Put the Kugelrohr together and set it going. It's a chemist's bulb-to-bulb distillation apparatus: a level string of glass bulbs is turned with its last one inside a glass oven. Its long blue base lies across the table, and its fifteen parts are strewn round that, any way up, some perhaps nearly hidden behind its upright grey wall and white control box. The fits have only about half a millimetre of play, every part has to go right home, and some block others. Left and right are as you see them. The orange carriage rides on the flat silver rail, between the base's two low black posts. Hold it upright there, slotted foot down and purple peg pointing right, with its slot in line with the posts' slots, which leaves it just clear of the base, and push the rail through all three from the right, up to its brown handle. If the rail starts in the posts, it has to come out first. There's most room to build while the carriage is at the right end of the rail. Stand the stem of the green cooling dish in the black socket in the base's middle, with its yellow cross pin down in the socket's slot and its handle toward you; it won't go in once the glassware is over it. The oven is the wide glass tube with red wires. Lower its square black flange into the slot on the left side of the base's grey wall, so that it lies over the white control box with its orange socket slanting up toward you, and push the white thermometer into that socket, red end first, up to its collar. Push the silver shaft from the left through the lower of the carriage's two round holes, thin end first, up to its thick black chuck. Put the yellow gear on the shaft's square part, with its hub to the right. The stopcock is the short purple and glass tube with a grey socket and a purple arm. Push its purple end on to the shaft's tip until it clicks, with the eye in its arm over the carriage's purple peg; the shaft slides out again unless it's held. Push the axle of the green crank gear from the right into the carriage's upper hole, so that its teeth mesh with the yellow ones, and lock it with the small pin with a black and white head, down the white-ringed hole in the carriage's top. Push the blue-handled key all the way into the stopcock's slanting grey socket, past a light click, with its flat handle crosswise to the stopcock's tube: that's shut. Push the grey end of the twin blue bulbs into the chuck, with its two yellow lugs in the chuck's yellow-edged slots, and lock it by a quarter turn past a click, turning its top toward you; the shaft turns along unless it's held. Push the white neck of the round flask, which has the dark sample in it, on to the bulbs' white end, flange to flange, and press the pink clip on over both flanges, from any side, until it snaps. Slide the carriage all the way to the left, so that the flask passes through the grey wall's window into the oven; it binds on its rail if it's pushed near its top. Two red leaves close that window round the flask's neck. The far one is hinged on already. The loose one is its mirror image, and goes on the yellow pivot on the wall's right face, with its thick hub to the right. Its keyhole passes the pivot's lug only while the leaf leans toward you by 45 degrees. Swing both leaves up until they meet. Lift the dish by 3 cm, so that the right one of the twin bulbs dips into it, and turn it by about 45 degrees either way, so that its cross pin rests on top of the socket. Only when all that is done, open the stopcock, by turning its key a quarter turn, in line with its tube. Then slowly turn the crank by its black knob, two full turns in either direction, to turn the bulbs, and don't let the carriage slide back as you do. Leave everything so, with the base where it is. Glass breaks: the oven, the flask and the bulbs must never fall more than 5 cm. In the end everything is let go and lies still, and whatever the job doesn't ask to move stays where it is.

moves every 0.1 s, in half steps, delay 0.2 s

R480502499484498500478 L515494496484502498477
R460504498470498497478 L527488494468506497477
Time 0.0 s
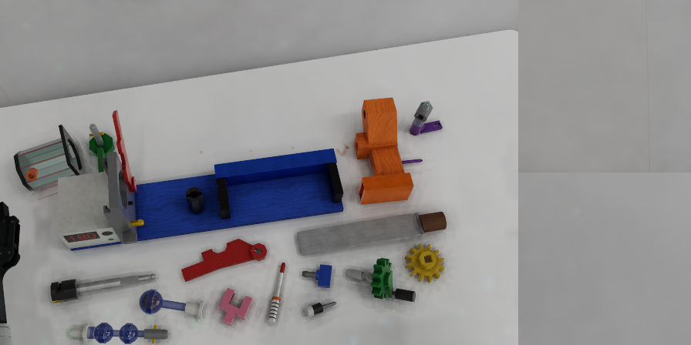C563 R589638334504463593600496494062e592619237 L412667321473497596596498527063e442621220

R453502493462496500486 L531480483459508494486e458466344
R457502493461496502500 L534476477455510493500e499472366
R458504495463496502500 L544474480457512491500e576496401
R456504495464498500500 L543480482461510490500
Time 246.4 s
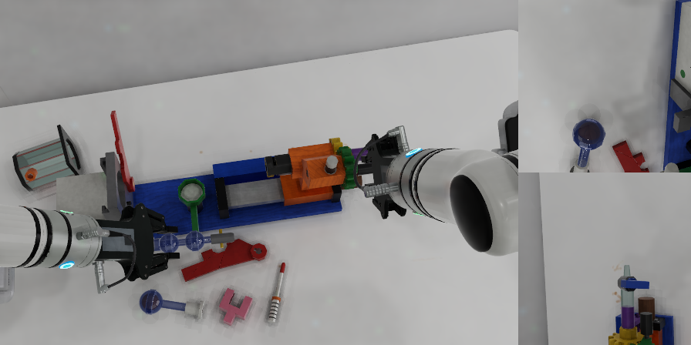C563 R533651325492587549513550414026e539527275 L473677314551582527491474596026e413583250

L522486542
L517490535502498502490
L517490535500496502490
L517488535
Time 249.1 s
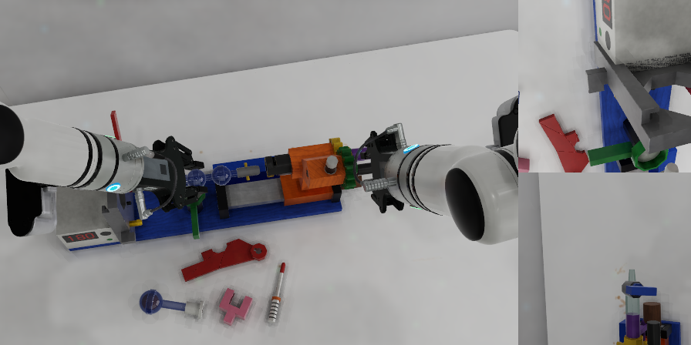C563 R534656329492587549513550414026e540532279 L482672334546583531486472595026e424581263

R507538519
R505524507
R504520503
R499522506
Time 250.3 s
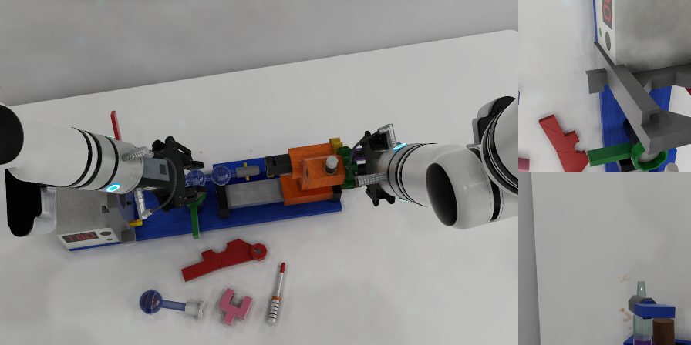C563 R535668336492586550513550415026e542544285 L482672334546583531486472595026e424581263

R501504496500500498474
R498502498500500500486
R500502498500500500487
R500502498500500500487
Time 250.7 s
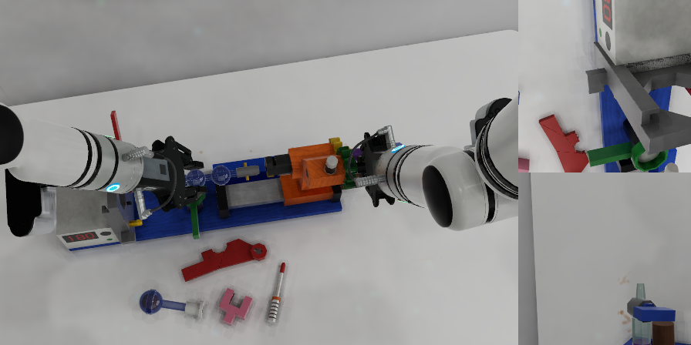C563 R535669337493586550513550415014e541545285 L482672334546583531486472595026e425581264

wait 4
L502498502490500500490
L503494505480502499490
L511490506488502498490
L514496498
L507500495
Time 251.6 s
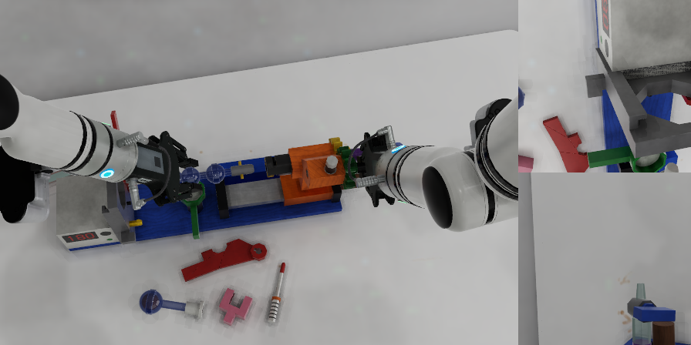C563 R535669337493586550513551415014e541545285 L480671334546585525486479597026e429580267

hold
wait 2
L506502499
L510502500
L510500502
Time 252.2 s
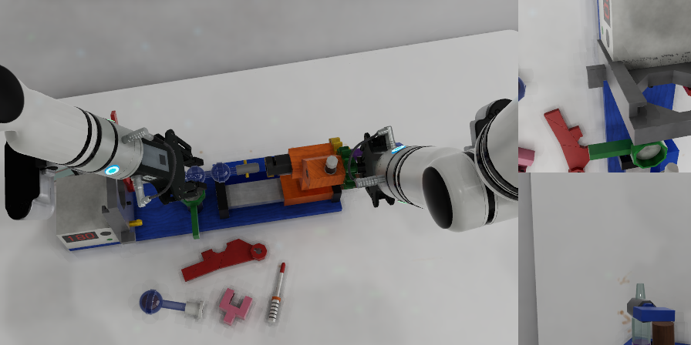C563 R535669337493586550513551415014e541545285 L482671334546585524486480597026e430580267

L506498501
hold
hold
L506500503
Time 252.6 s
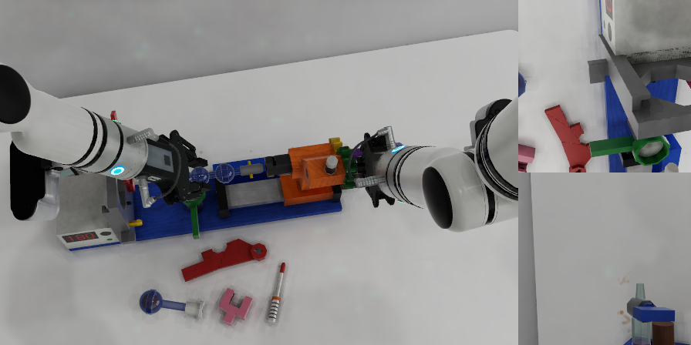C563 R535669337493586550513551415014e541545285 L483671334547585524486481597026e430580268

L512500504
L510500502
L510500502
L512500502500500498490
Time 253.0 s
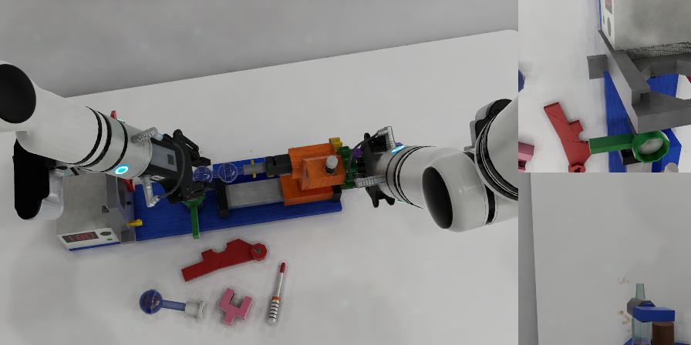C563 R535669337493586550513551415014e541545285 L484671334546585524486481597026e431580268

L512498502
L514498502
L516498502
L516498502
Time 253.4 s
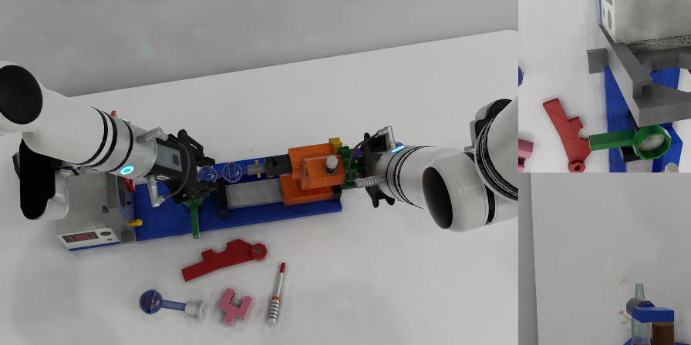C563 R535669337493586550513551415014e541545285 L486671334547585524486481597026e432581268

L514500502
L516500502
L516498502
L516498502
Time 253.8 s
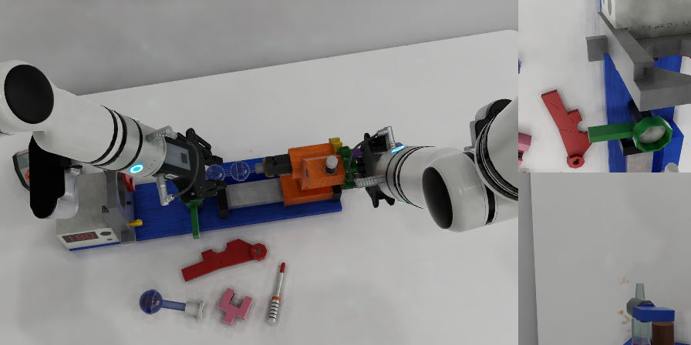C563 R535669336493586550513550415014e541545285 L488671335547585524485481597026e433581269

L516498502
L514498502
L508498501
L504498501
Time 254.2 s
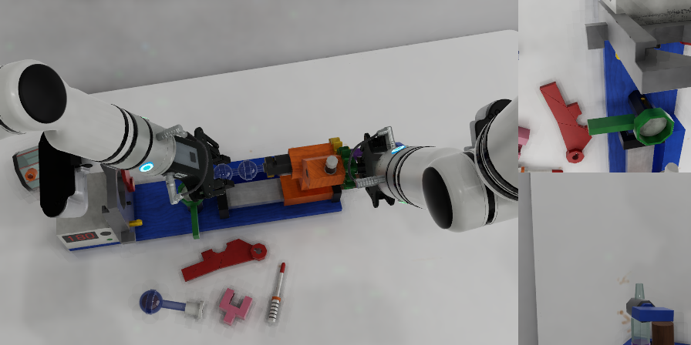C563 R535669336493586550513550415014e541545285 L491671335547585524485481597026e434581270

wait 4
R500496500500500500506
R500490502
R499490506
R496490512
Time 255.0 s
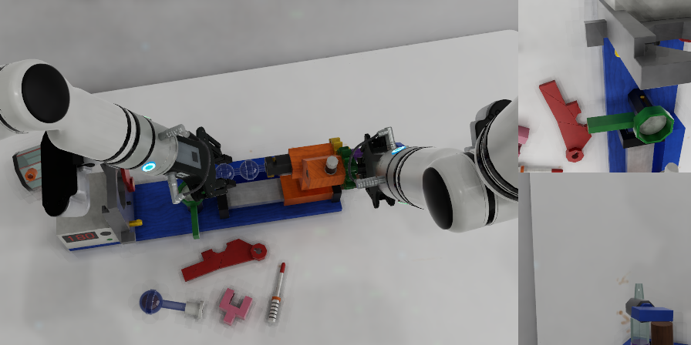C563 R535669336493586550513550415014e541545285 L491671335547585524486481597026e434581270

R496488514
R495484517
R495482517
R495482517
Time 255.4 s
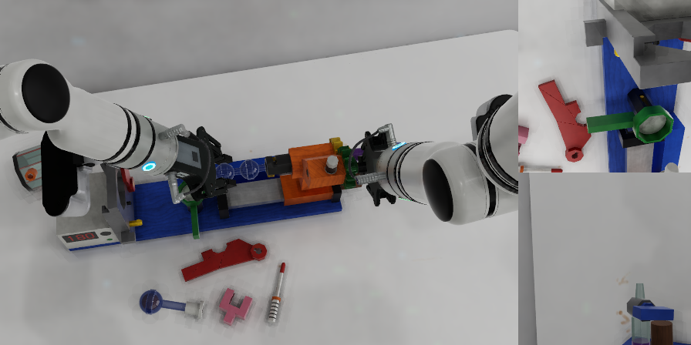C563 R535668336493587549513549414015e541544285 L491671335547585524486480597026e434581270

R495484517
R500500500500500500500
hold
hold
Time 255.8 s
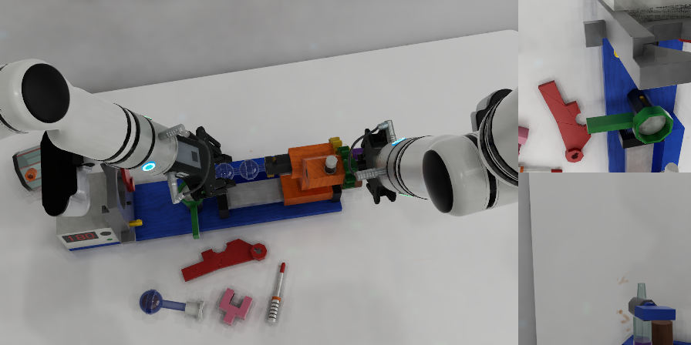C563 R535668336493588548513548413015e541543284 L491671335547585524486480597026e434581270

R499496504
R499496504 L500502500
R499498504 L496502499
hold
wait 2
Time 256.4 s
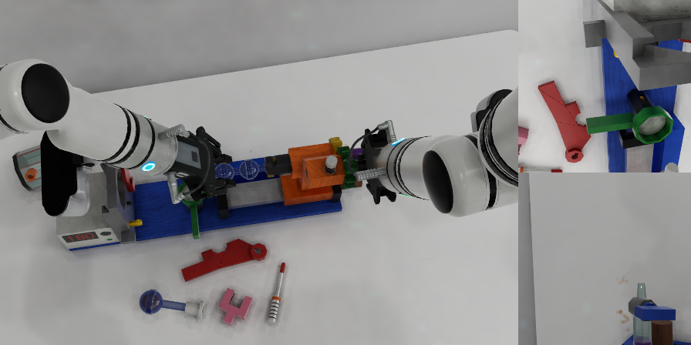C563 R535668336493588548513548413015e541543284 L491671335547585524486480597026e435581270

hold
R499494506
R499492508
R498488512
R498486516
R500500500500500500500
hold
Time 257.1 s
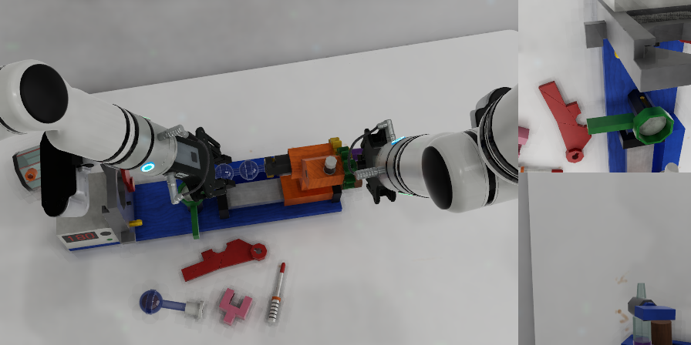C563 R535667336494588547514547413015e541543284 L491671335547585524486481597026e434581270

hold
hold
R499496506
R498494510
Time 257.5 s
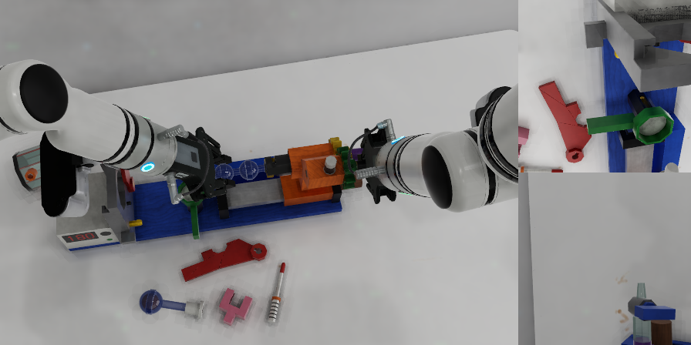C563 R535667336493588547514547413015e541542284 L491671335547585524486481597026e434581270

R498490512
R498488514
R498484516
R497482518
R500500500500500500500
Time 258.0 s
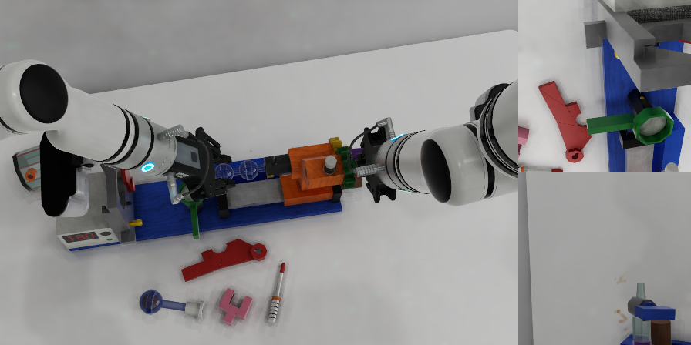C563 R535667336494589546514546412015e541542284 L491671335547585524486481597026e434581270

R500500500
hold
hold
hold
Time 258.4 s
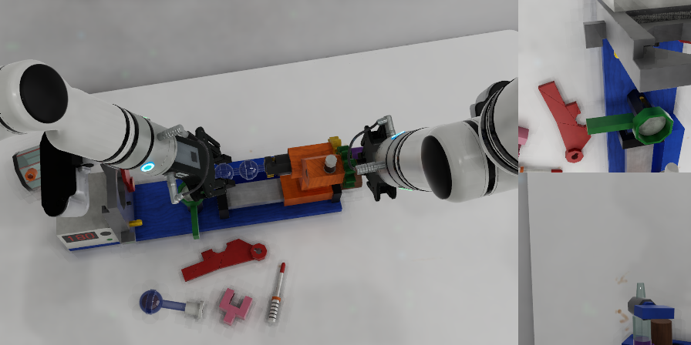C563 R535667336494589546514546412014e541542284 L491671335547585524486480597026e434581270

R500498500500500500514 L502500500
R500498500500500500507 L504500501
R500506498 L504500501
R501512492 L506498501
